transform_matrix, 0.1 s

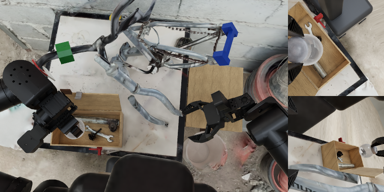R 244 -119 185, -35 81 -47, 92 20 -33, 94. L 207 272 221, -9 7 -99, 62 79 0, 52. Camera 155 13 1051, 22 2 -98, 9 -100 0
right matrix: 0.176 0.920 -0.351 0.244 0.548 0.205 0.811 -0.119 0.818 -0.335 -0.468 0.185; gripper: 0.094
left matrix: -0.783 0.615 -0.088 0.207 0.612 0.788 0.068 0.272 0.111 -0.001 -0.994 0.221; gripper: 0.052

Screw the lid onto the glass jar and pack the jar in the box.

right matrix: 0.176 0.919 -0.352 0.244 0.546 0.206 0.812 -0.119 0.819 -0.335 -0.466 0.185
left matrix: -0.851 0.523 -0.046 0.202 0.522 0.852 0.034 0.304 0.057 0.005 -0.998 0.207; gripper: 0.010
